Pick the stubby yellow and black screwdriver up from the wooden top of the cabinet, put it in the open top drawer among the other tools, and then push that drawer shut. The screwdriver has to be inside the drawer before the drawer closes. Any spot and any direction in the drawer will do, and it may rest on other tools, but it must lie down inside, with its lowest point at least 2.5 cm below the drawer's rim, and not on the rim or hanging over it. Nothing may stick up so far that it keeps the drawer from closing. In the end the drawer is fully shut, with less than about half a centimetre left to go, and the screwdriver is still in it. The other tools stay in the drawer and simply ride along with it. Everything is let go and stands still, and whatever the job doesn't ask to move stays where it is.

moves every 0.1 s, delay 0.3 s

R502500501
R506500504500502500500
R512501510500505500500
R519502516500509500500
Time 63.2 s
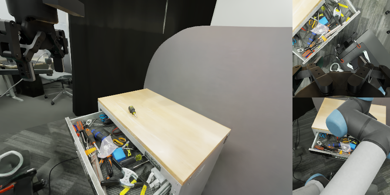C524 R443525322497600498498498400085

R525503522500511500500
R531505528500513499500
R534508534499514499500
R537512540499516499500
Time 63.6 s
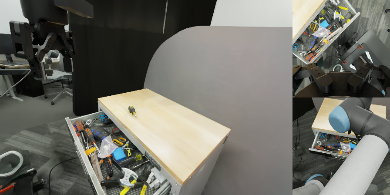C524 R448525326497600498491498400085

R539516545500518500500
R540521550500519500500
R538527555500520500500
R536533559500520499500
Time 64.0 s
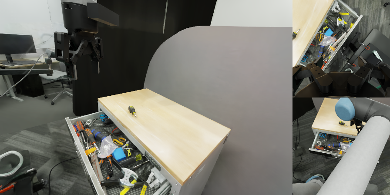C524 R461528339498600498472498404085

R533538561500521499500
R529542563500521499500
R524546564500521500500
R520549563500520500500
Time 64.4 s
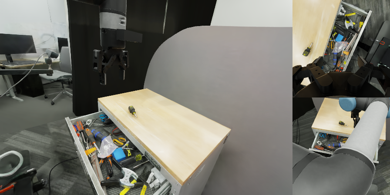C524 R476538359499600499449499414085

R515551560500519500500
R510551557500517500500
R505549552500516500500
R502546546500514500500
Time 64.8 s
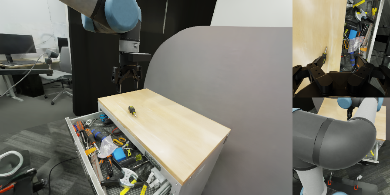C524 R485554381500600499428499430085

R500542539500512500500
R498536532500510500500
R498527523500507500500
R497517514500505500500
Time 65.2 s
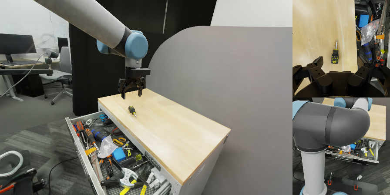C524 R488569398500600500417500444085

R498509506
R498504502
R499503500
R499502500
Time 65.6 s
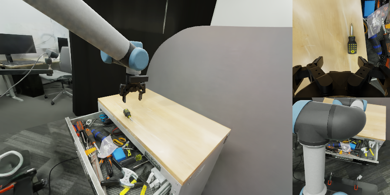C524 R488579408501600500412501453085

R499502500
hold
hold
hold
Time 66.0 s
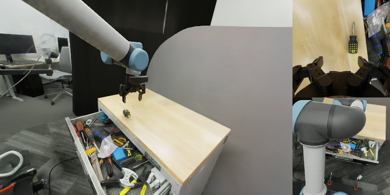C524 R488580408500600500411500454085

hold
R497503495
R494505490
R492506486
R493504486
R494503486
R495502486
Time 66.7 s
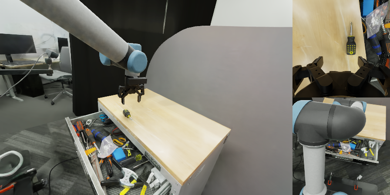C524 R486582406500600500411500454085

R495502486
R496504488
R496506489
R498505492
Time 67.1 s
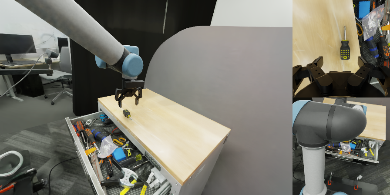C524 R483584401500600500411500454085

R499507495500499500490
R501510498500499500490
R501509498500500500490
R501510498500500500489
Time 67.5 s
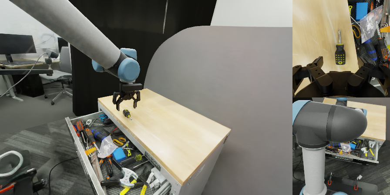C524 R481588398500600500411500454085

R501511499500500500490
R501511499500500500490
R501508499500501500493
R501507498500500500494
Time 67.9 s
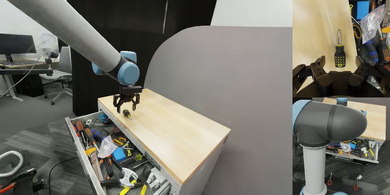C524 R481591398500600500412500453070

R501505498500500500489
R500503498500500500494
R500500499500500500460
R500500499500500500460
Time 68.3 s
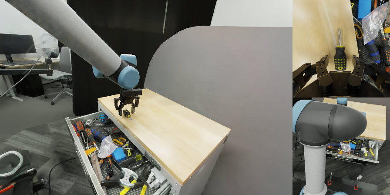C524 R481594398500600500412500453059

R501499499500500500460
R501498499500500500460
R501497499500500500472
R501497499500500500472
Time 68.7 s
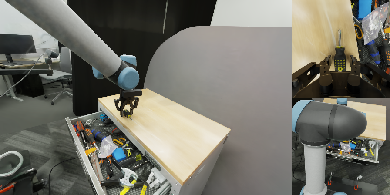C524 R481594398500600500412500453036

R501492500500500500472
R501488500
R501483500
R501481500
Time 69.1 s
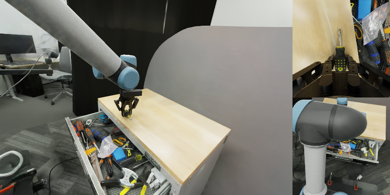C524 R481594397499600499412499453029

R502479501
R502478501
R502478501
R502484501
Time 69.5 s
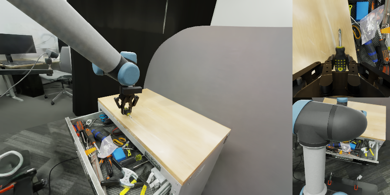C524 R481590397499600499412499453029

R502490501
R502495501
R502495501
R502496501
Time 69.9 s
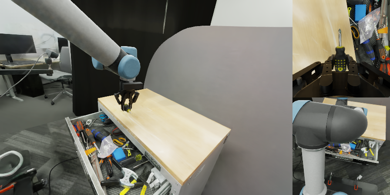C524 R481585397499600499412499453029

R501497500
R501498500
hold
hold
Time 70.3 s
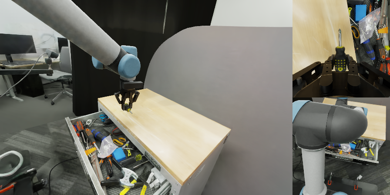C524 R481584397499600499412499453029

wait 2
R496501501500498500490
R485503505500492500490
R470505509500483500490
R456507513500474500490
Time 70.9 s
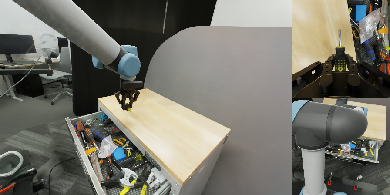C524 R482584398500600499412499453029

R445509514500467500490
R438511514500463500490
R434511512500461500490
R434511509500462500490
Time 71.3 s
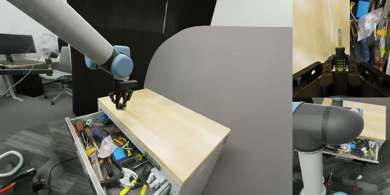C524 R471586401500600500425499434029

R438510506500464500490
R446509503500469500490
R458506501500475500490
R473504500500484500490
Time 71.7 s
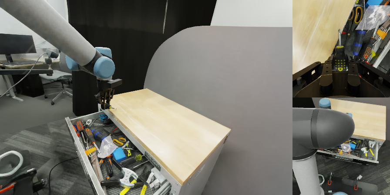C524 R451589405500600500459500409029

R487502500500493500490
R496501500
R498500500
R498500499
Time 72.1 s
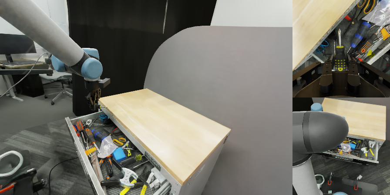C524 R435592406500600500491500400029

R498500499
hold
hold
hold
R500507500
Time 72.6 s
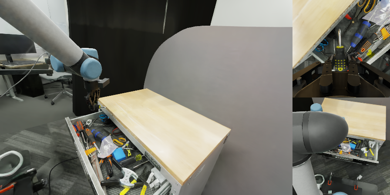C524 R434592406500600500492500400029

R500513500
R500518500
R499518500
R499519499
R499518499
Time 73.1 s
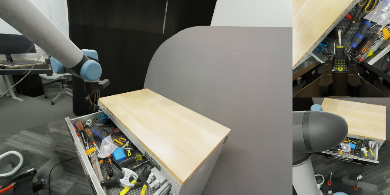C524 R434593406500600500492500400029

R499518499
R500519499
R499520498
R499521498
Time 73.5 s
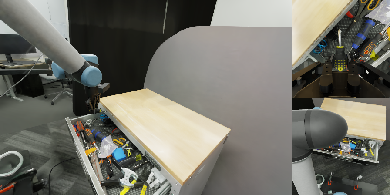C524 R434599406500600500492500400029

R499520498
R500519499
R500519499
R500519499
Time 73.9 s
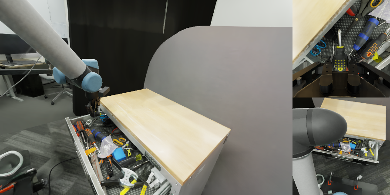C524 R434605406500600500492500400029

R499520498
R499520498
R499521498
R500519499
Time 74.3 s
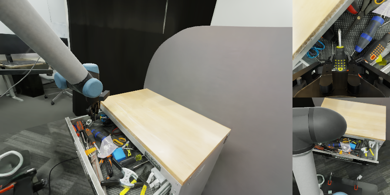C524 R434610406500600500492500400029

R500519499
R499519498
R499515499
R500511499
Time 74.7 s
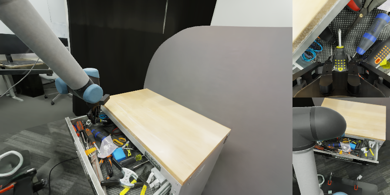C524 R434616406500600500492500400029

R500510499
R500509499500500500518
R500507499500500500518
R500505499500500500518
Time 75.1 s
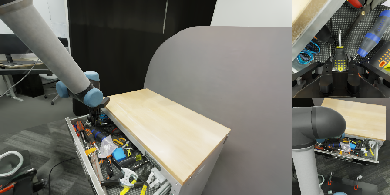C524 R434620406500600500492500400029

R500504498499500501512
R500504498
R500503499
R500497500
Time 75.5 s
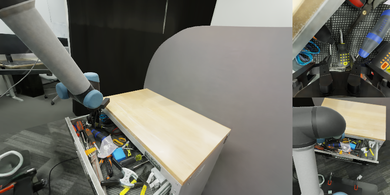C524 R434622406500600501492501400046

R500490500
R500484500
R500483501
R500482501
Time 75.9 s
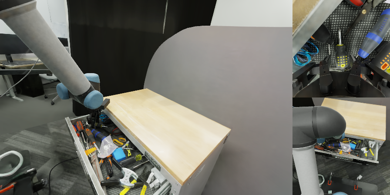C524 R434622406500600500492500400046

R500482500500492500460
R499482499501485500460
R498483499501479500460
R497483498501480500470
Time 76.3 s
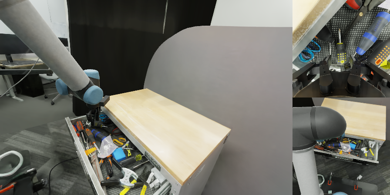C524 R433617405499600499493499400046

R498483498500480499486
R498483498500480499494
R497484499500479500500
R497484498500479500500
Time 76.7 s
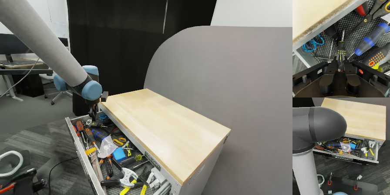C524 R433612405500600500517500401003

R498489499500487500500
R499493499500494500499
R499497500
R499497500
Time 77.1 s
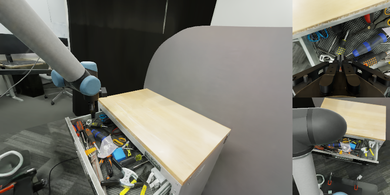C524 R432607404500600500541500409001

R500497501
R500497501
R500498501
hold
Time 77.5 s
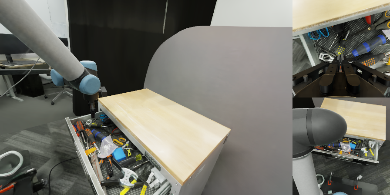C524 R432606404500600499543500410001

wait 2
R498500497501499499499
R493501487502497498499
R485503473504494495499
R477503460505491493499
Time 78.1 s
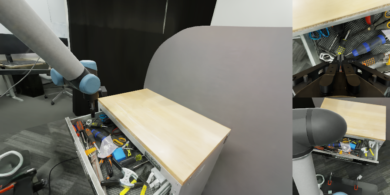C524 R432606404500600500543500410001

R472502450506489491499
R469500444506488491499
R468497442506488491499
R470495446505490491499
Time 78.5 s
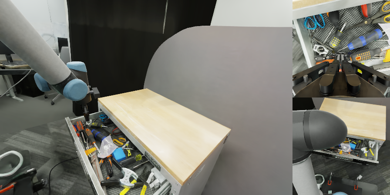C524 R426607394506600505550501414001

R475494456504492492499
R484496471502495495499
R493498487501497498499
R499500496
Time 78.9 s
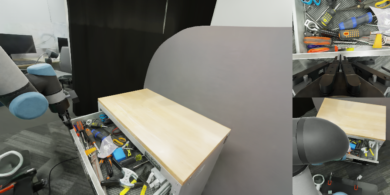C524 R414605374516598514562501422001

hold
hold
hold
R501507499
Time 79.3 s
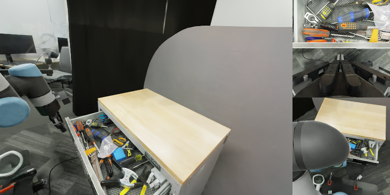C524 R411604369518597516565500424001

R501513500
R501517500
R501518500
R501518500
R501518500
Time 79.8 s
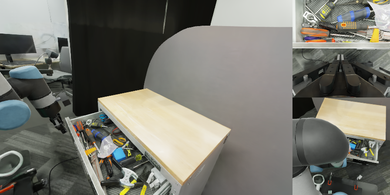C524 R411607369518597516565500424001

R501514500
R503513502
R505513504
R506512504
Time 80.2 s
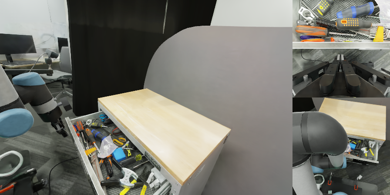C524 R412612369518597516565500424001

R505509504
R504505503
R504503503
R504501503
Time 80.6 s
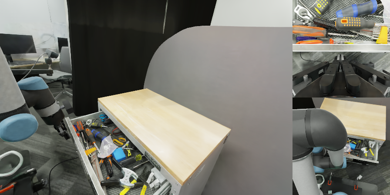C524 R413617370518597516565500424001

R504501503
R504501503
R505501503
R506501505
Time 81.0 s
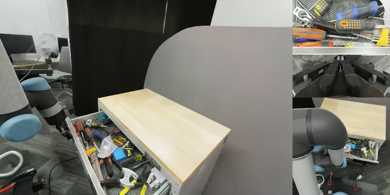C524 R414617371518597516565500424001

R507501506
R510501508501500499499
R513500510502500498499
R514500512502500497499
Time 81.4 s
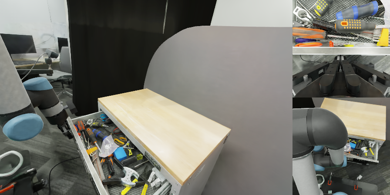C524 R416617373518597516565500424001

R515500512502501497499
R515500512502500497499
R515500512503500497499
R515500512503500497499
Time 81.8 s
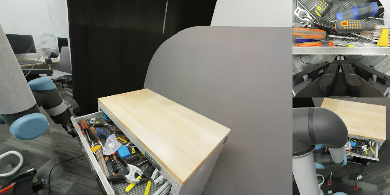C524 R419617376520596517565500424001

R511500509502501497499
R511500509502500498499
R512501510502500497499
R515501512503500497499
